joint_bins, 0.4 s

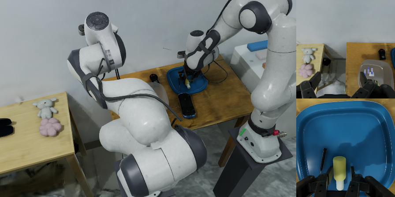R joints 12 21 6 -140 -6 160 27, 457 -140 21, 0 0 -100, -7 -100 0, 42. L joints 5 -65 6 -162 1 126 7, 354 361 413, 50 0 -87, 2 -100 1, 87. Camera -513 416 1164, 61 -19 -77, -30 -95 0

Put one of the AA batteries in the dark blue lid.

125 102 132 124 137 106 122 124 128 128 128 128 128 128 128 255
